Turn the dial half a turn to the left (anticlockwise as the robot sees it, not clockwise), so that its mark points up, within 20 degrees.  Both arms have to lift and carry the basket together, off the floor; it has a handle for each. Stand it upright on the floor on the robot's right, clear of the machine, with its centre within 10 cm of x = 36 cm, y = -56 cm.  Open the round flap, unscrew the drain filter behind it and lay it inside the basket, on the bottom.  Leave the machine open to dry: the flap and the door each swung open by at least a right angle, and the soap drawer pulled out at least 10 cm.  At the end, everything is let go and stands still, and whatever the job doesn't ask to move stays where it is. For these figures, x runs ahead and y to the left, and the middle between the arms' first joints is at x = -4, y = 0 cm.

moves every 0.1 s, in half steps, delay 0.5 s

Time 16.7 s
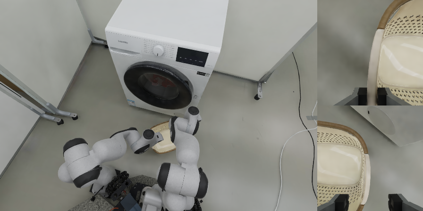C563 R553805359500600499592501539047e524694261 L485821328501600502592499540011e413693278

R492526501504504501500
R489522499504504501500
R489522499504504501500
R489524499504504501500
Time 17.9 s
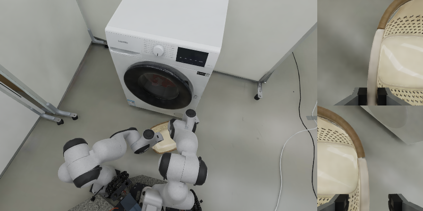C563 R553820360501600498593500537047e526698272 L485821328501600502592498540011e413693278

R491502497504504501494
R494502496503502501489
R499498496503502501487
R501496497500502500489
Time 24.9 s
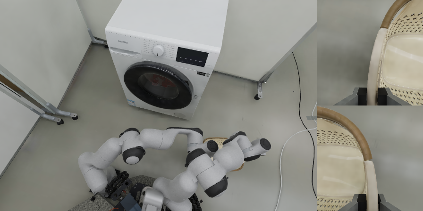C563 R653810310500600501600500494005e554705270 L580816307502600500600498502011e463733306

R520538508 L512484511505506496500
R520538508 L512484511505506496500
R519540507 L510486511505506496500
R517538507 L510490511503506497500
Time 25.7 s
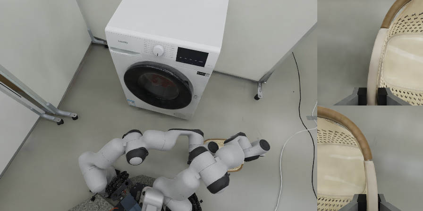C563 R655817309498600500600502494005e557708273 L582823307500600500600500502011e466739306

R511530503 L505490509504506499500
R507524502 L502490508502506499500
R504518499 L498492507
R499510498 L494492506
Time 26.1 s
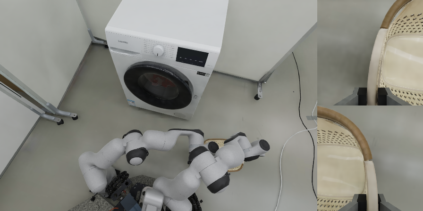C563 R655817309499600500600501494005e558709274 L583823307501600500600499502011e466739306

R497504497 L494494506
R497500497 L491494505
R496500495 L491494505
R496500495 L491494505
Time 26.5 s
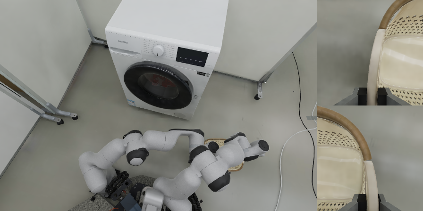C563 R657821310500600501600500494005e559710275 L584822308502600501600498501011e467739305

R496500495 L491494505
R497500497 L491494505
R497500497 L491494505
R497500497 L491494505
R497500497 L491494505
R497500497 L491494505
R497498497500502500539 L491494505503502501534
R495498497500502500539 L491494505503502501534
R498498501500502500530 L494492506503502501525
R502490506499500498508 L501480508
R503488510 L504472507
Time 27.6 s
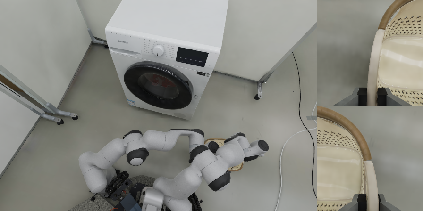C563 R657822310500600501600500494005e560711275 L584822308503600501600497500011e467739305

R502488508 L504472507
R501488508 L502476506
R498492507 L501484504
R497494503 L498494501
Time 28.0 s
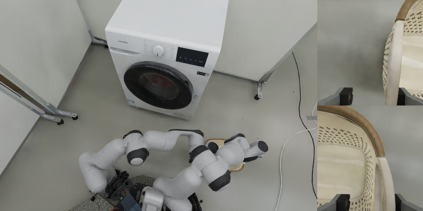C563 R656823309499600500600501494045e560711275 L583825308501600501600499499045e467740306

R496476501 L497464499
R497458499 L497430497
R496442495 L490398501
R495450491e486480477 L489412499e480460492
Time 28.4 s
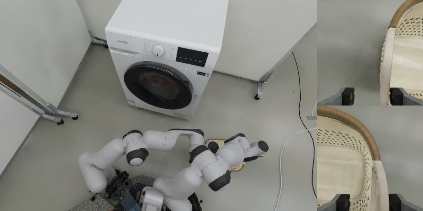C563 R657822310500600500600500494045e560711275 L584822309502600502600498499043e466738305

R494466489e493484477 L491442497e486472496
R494486487e501490479 L492478496e492488501
R494498487497500505500e508496479 L494504494e499500504
R494484487497500505500 L487480498497502503500
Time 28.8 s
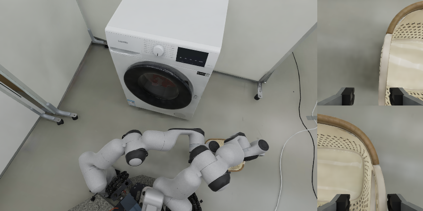C563 R657819311502600501600499494045e559710275 L583817309502600503600498499043e465736305

R494472487 L466462511499502503500
R494456489 L447444525503504503500
R496450493 L430432537507506502500
R496462495 L438446528505504503500
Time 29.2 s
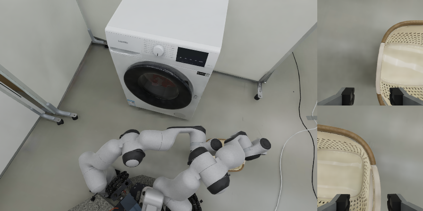C563 R657814312502600502600498494045e558708272 L583806310502600504600498499043e463731303

R494468496 L429450527505506503500
R491472497 L424454525508506504500
R489472497 L417454529508508504500
R489478497 L431462522507506502500
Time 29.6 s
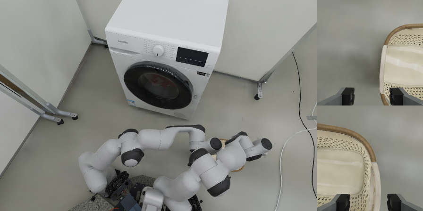C563 R657811311501600501600499494045e557707270 L580802312501600505600499497043e461728303

R482478502 L430458525507506502500
R474480504 L428454525507506502500
R466480507 L423450529509508501500
R468484504 L438458522506506500500
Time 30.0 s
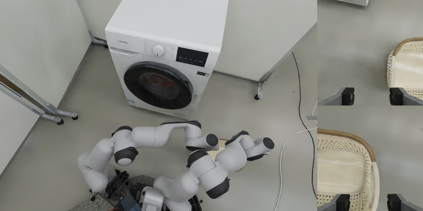C563 R656806311501600502600499494045e555705268 L572794318500600509600501495043e454720304

R458488505 L436454523509508501500
R447494506 L436450523511508501500
R440496509 L431444528513510502500
R449498506 L445454520511508501500
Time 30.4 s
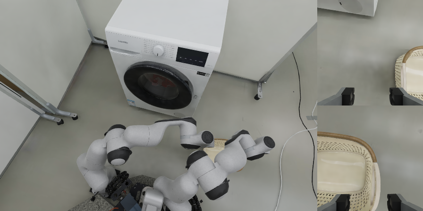C563 R655802312501600502600499494045e554704267 L563788323498599514600503492043e446713303

R447496506 L444448522511508501500
R447496506 L444444522513510502500
R442498510 L440436528516512503500
R452498507 L452448520511510503500
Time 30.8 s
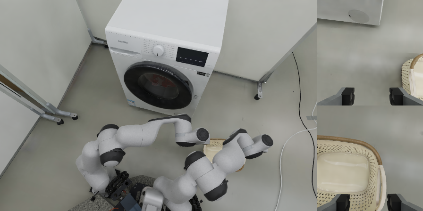C563 R651801314501600501600499494045e551702266 L555780328497598519599505489043e439707300

R449500510 L452442520516510503506
R445500513499502498500 L452438522518512505506
R438502518 L450430527521514506500
R450502514 L459444524518512505500
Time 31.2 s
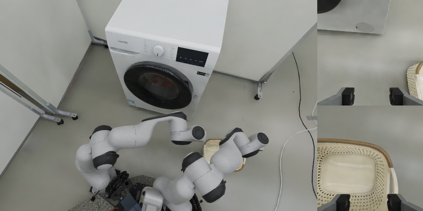C563 R645800316500600501600500494044e548700265 L547773333497597525599507485043e433702296

R442502521503504497505 L459438528521512506500
R435504525503506495505 L460434532523514507500
R424504531503508495505 L457426537527514506500
R435504525503504495500 L465440528523512505500
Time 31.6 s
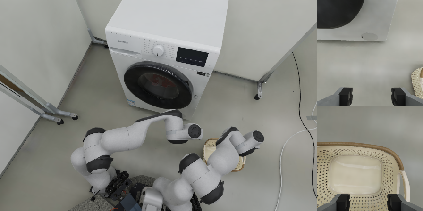C563 R638800318499600500600501493044e545699263 L541764337497595532598510480047e427698292

R433504526503506497507 L463436529523512505506
R431504526503506497507 L461432529525514507506
R424504531503508497505 L459424534528516508500
R438504524503506495500 L465438528523512507500
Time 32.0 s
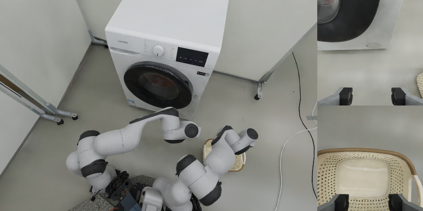C563 R630800322499600501600501490047e542697261 L536754341497592540596514475047e422696287

R435504527504506494506 L465436528523512507500
R433506528504506494506 L464434531525514507500
R424506531505508496505 L461426536527516506500
R438506524503506497500 L469440529523514505500
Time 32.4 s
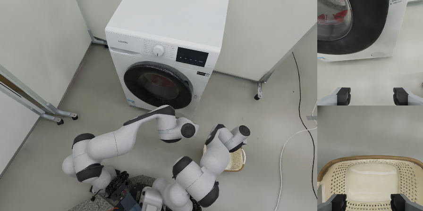C563 R620800328499600502599502487053e538696260 L531744346498587549594518471052e418694283

R435506525503506497507 L469436529525514505506
R435506527505506496507 L470432531527516504506
R426506532505508496500 L467424536529518505500
R441506525505506496500 L474440529524514503500
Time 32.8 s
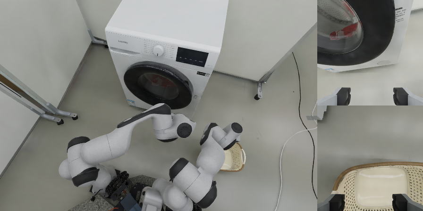C563 R611801333499600503599501484057e535695258 L526734350498582557592524468052e414693279

R437506527505504496506 L471438528525516505500
R436508529507504496506 L472434530525516505500
R427510534507504496505 L469426535527518506500
R439510526507502496500 L475440527523514505500
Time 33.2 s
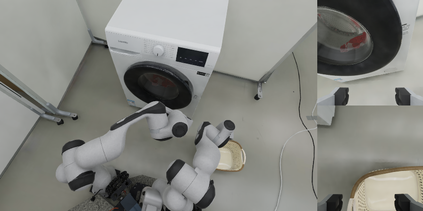C563 R601801338500600504598501480062e532694258 L521723355499576565589530465057e411692275

R437512527508502498500 L473438528525516505505
R435514527510500497500 L474434529527516504505
R429516533511500496500 L471426533529518505500
R439514526511500496500 L475440527523514505500
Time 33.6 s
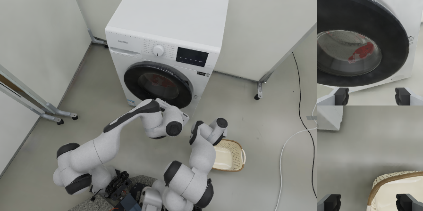C563 R592802343500600506598501478066e530694257 L517713359502569572586536463057e407692271

R435516527512500498505 L474438525523514505500
R434516530515498500505 L475434527525516507500
R427518534516498499500 L472424532530518507500
R440516528515498500500 L477440526525514505500
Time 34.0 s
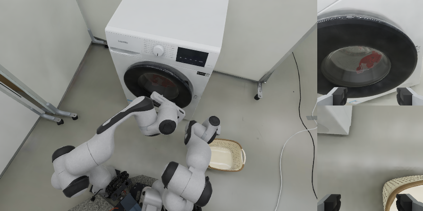C563 R582803349502600509597500478066e528693257 L512703364506562579582542461060e404692269

R436520529515498500500 L475438527525514505507
R435524532516496499500 L476434529525516507507
R426528538519494500500 L473426534528518508500
R442528529515496500500 L481444525521514506500
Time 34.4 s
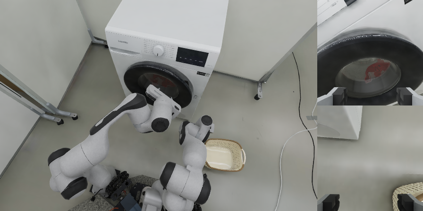C563 R573805354503599514598499479069e527693258 L507692368509554584579547461060e402692266

R439532532515496500505 L481440527521514506500
R436534537516494499505 L485436530523514505500
R430536544517494501500 L484426537525514507500
R423542548519494500500 L482420548525514507500
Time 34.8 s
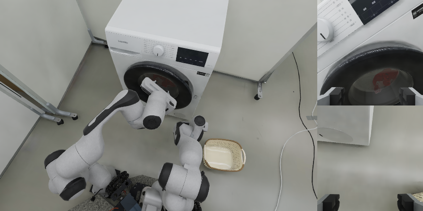C563 R564807359504598521598499482069e525693259 L502682373514545588575553461066e400692265

R423546548519496500500 L484418555523514507500
R431548545518498498500 L489422558523514505500
R443554546518504498500 L496424564521514506500
R454560546520510496500 L500426571519514507500
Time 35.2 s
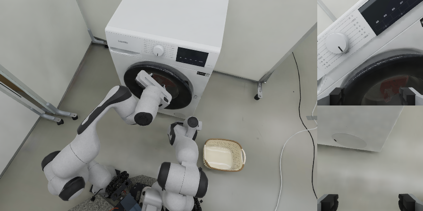C563 R554809364505596528599499486072e524694262 L498674377518537591571558462066e398692265

R467558540518510496500 L505434568516512505500
R479566540517516494500 L514454550511510503500
R488568542517520494500 L522472531506508500500
R495564544517520493500 L526486515504506499500
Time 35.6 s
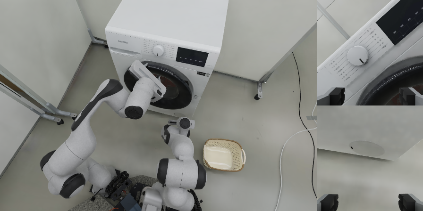C563 R543813370504593537599500488072e524696268 L492663384522529593568564464066e397692267

R500550538513514494500 L525490507504506499500
R505544534511514494500 L525492505504506499500
R510538532511514494500 L522492503502506499500
R514534529511516494500 L520496504
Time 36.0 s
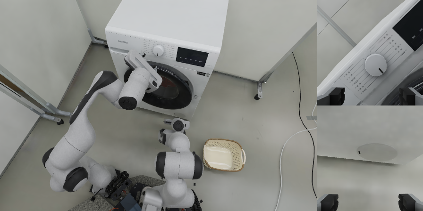C563 R536820375507589544598501482072e521699277 L489655392524523594565568467066e399691271

R510532526509514495500 L514498504
R508530525509512495500 L509498503
R507530523509510495500
R509528522509510495500
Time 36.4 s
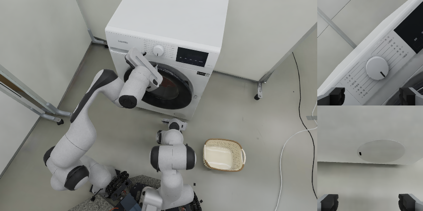C563 R534827378512587548597500476072e516704286 L490654393525522594565568466066e400691273

R509528520506512494500
R510522518506510494500 L495500497
R509516516504506494500 L496502499
R509512514504504494500 L496502499
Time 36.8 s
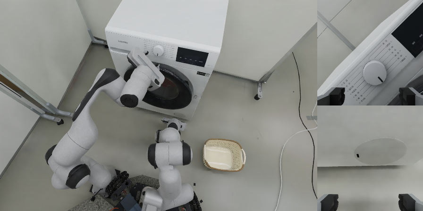C563 R534830380515585550595501470072e512707290 L492653393527522594564568465066e401691274

R512510511504504494500 L496502499
R511508509505504496500 L497502497
R511508507503502497500 L497502497
R508508506 L497502497
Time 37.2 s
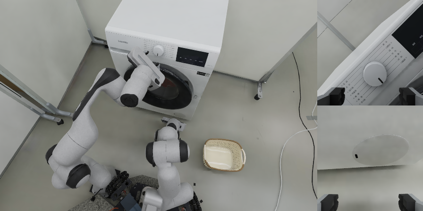C563 R534832382517584551594501467072e510710293 L492653393527522594564568465066e401691274

R506508504 L497502497
R504504505 L497502497
L499502496
L499502496
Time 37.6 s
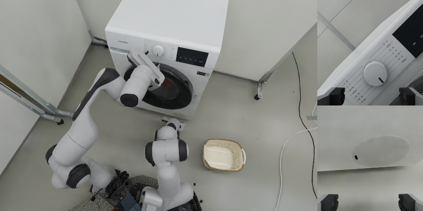C563 R534833383518583552594501466072e509711294 L492653394527522594564568465066e401691274

L499502496
R499496498 L497504499
R499498496 L497504499
R499498496 L498504501
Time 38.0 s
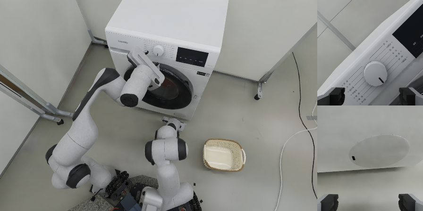C563 R535834383519583552594500465072e509712295 L492653394527522594564568466066e401691274

R499498496
R499498496
R499498496
R499498496
R499498496
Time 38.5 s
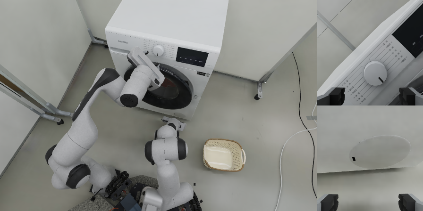C563 R535834384519583553594500465072e508712296 L492653393527522594564568466066e401691274

R499498496
R499498496
R499498496
R499498496
R499498496
R499498498 L511506522
L520514544
L531518564
L536518572504502499500
L536508566
L532500561506502498500
L527494552
L525490546506500498500
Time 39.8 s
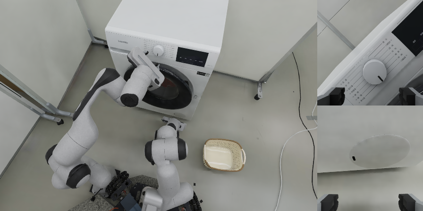C563 R535834383519583553594500465072e508712296 L492655395527523594564569465066e401691275

L520488536506500498500
L519488534506500500500
L517490532506500500500
L517490532506500500500
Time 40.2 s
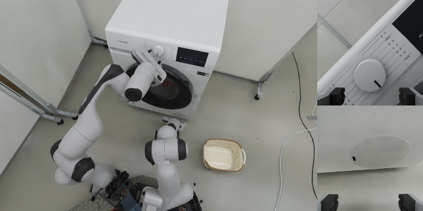C563 R535834383519583553594500465072e509712295 L495659403527524593564568464066e405692281

L517492534506500500500
L518492536506500500500
L517492532506500500500
L515492527506500500500
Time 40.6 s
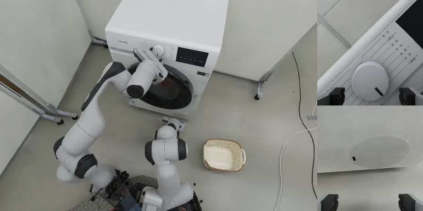C563 R535834383519583553594500465072e509712295 L497659406527524593564568464066e407692284

L515490520506500500500
L514488517506500500495
L511488515506500500495
L511490513506500500495
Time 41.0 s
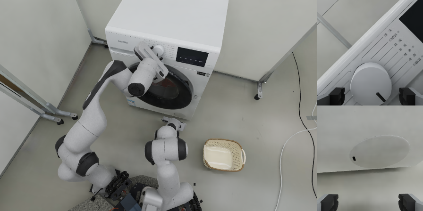C563 R535834383519583553594500465072e509712295 L497659409527524593564568464066e408692286

L511492513506500500495
L509496510504500499495
L503496510502500499495
L502496508501500497495
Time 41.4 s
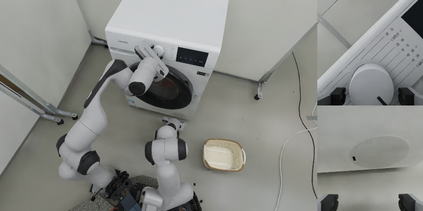C563 R535834383519583553594500466072e509712295 L498659410527524593564568464060e409693287

L502496508501500497495
L502496508495496477508
L502496508488490456500
L502496508478482419500
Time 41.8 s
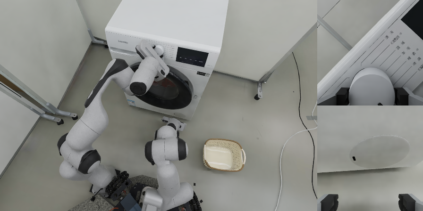C563 R535834383519583553594500466072e509712295 L499659411527522594563569465053e409693288

L502496508469476390500
L502496508463472371500
L501496508459468360500
L501496508457468354500
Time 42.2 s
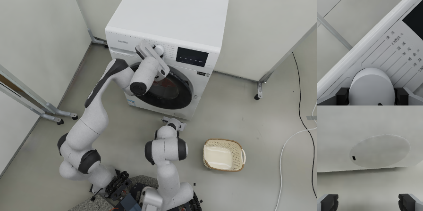C563 R535834383519583552594500465072e509712295 L499659411527522594567566465053e409693288

L499496509458468356500
L499498509469476392500
L499498509467476391500
L499500509466474381500
